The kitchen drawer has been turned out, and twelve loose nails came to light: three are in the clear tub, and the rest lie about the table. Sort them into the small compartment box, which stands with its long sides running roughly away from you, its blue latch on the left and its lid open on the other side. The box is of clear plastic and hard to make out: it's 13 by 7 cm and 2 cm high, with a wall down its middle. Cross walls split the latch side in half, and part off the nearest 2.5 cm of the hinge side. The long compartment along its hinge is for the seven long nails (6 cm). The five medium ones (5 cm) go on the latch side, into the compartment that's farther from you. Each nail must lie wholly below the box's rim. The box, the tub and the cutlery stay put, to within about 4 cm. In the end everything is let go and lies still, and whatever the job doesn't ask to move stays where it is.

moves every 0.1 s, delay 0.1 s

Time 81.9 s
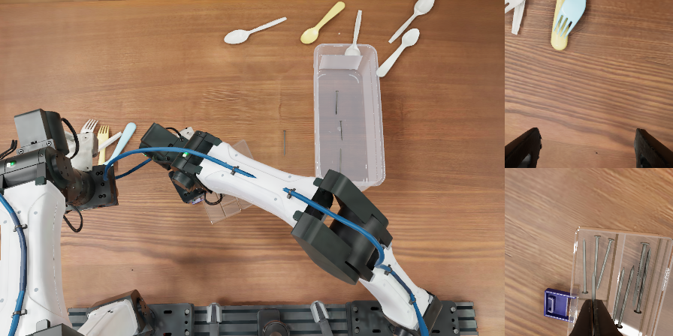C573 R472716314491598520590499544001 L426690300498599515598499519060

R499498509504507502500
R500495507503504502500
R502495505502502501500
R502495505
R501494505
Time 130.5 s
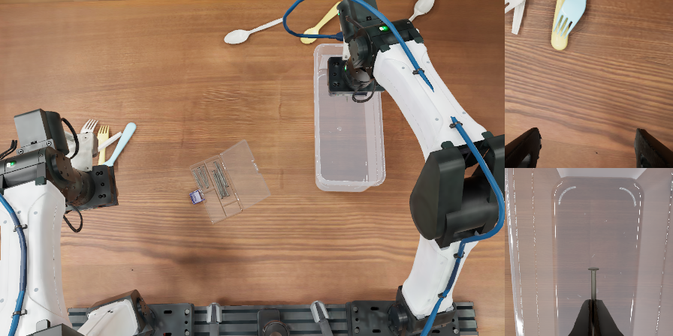C573 R542693354500597526600500503002 L426690300498599515598499519060

R435464465509490502499
R435478458508491502499
R437491455507492502499
R438497455506493501499
R439499456506494502499
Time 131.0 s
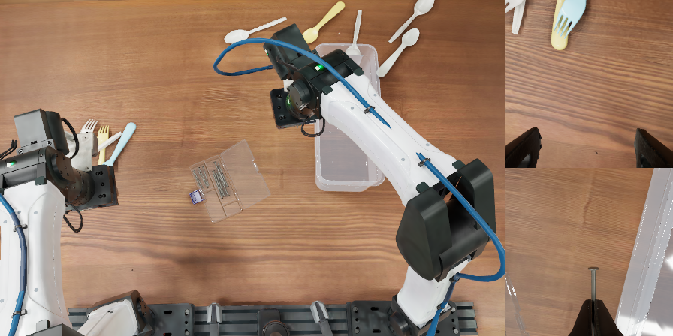C573 R514693336495596526598500521002 L426690300498599515598499519060

R438499458507494503499
R440504459507494503499
R441511460506493502499
R450523466505494501499
R459534472504495500499
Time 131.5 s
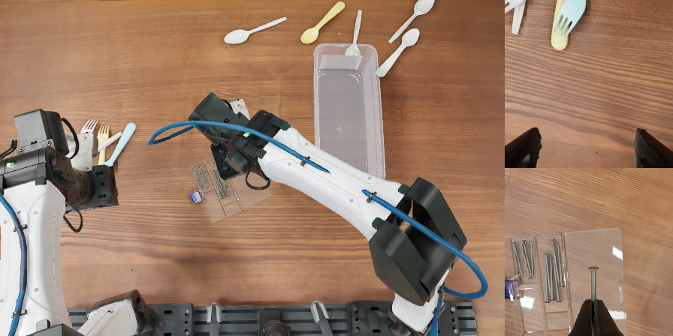C573 R488701318488595529594501534002 L426690300498599515598499519060

R476533483503498500499
R487526492503499500499
R494514499503500500499
R496507501504500500499
R495499502504499501499
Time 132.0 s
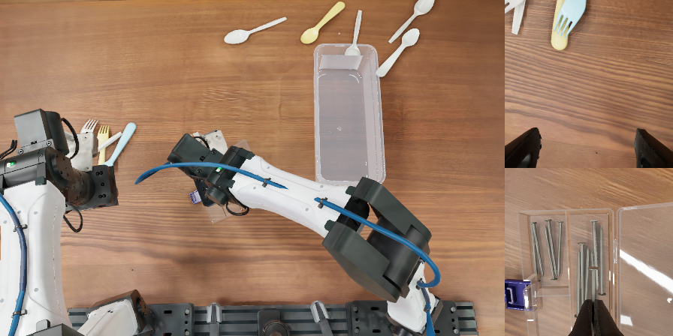C573 R483716313488595528593500536002 L426690300498599515598499519060

R495494502504499501499
R494492501504499501499
R494491502504499501499
R494491502504499501499
R494491501504499501499
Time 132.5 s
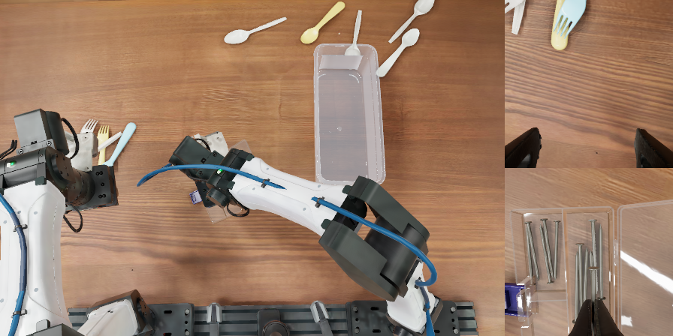C573 R483717313489595529593500536002 L426690300498599515598499519060

R494491501503499501499
R496492502
R496492503
R497492503
R497493503
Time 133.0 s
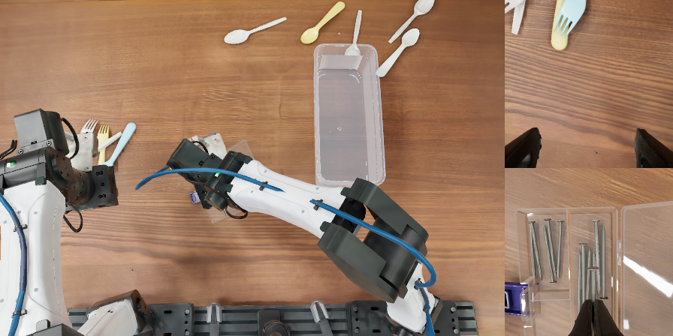C573 R483717313489595531593499537002 L426690300498599515598499519060

R496493502
R496493502
R496493502
R497494502
R498495501
R499496500
R499497500
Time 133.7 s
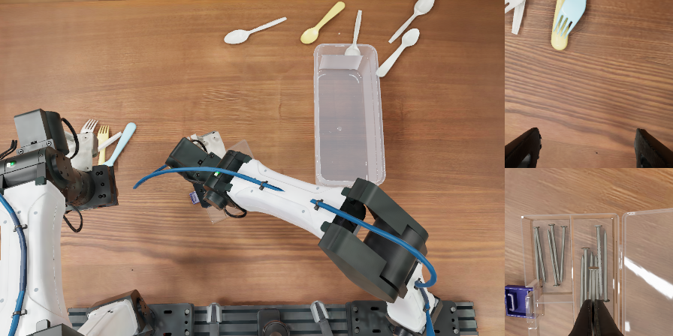C573 R482716314488594531593499537002 L426690300498599515598499519060

R500497500
hold
hold
hold
hold
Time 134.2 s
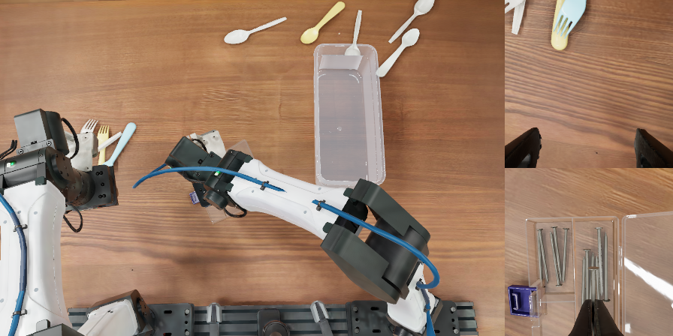C573 R482715314488594532593500537002 L426690300498599515598499519060

hold
R500506500
R500511500500499500499
R500515500
R502519499
R505523496498499497499
R508526495497499496499
R509527494497499496499
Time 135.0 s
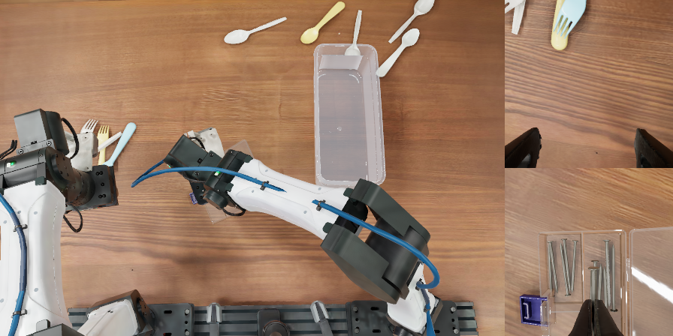C573 R479714315484592534593503537002 L426690300498599515598499519060

R510527493497498495499
R512527492496499494499
R511526493496499494499
R511526493496499495514
R511525493496499495509
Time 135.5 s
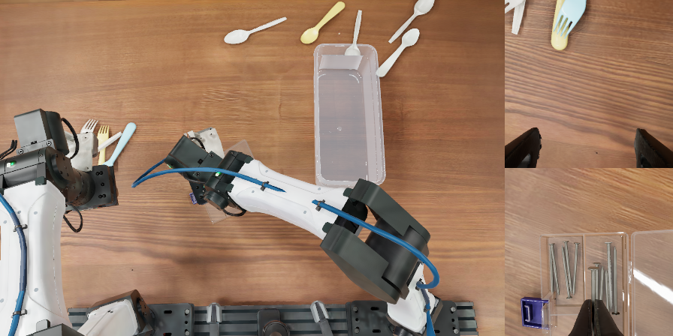C573 R480715315483592534593503537005 L426690300498599515598499519060

R509511494497499495500
R506493496498499497500
R502468498
R497449501
R488438501503500506500
